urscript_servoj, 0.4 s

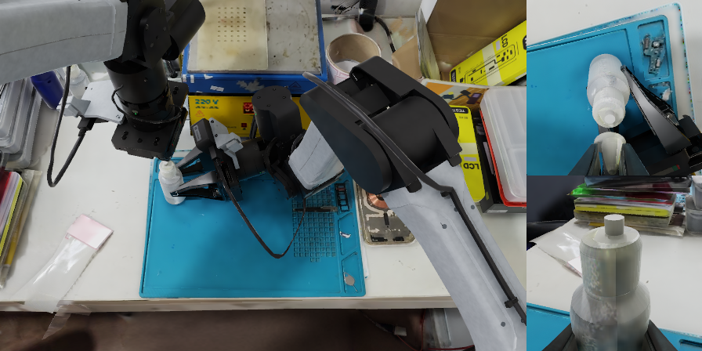R joints 32 160 79 59 -73 -19, 318 115 41, -29 95 -10, 96 29 -3, 31. L joints -27 114 79 -56 1 -104, 319 120 136, -1 -1 -100, 98 -22 -1, 13. Camera -2 -3 697, 45 -2 -89, -1 -100 2
servoj([0.5652, 2.7876, 1.3823, 1.0347, -1.2796, -0.3322]) # right
rq_move(174) # right
servoj([-0.4626, 1.9818, 1.3766, -0.9794, 0.0131, -1.8113]) # left
rq_move(222) # left

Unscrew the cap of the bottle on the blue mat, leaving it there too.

servoj([0.5630, 2.7905, 1.3863, 1.0414, -1.2757, -0.3293]) # right
rq_move(212) # right
servoj([-0.4633, 1.9839, 1.3785, -0.9862, -0.0018, -1.8142]) # left
rq_move(255) # left
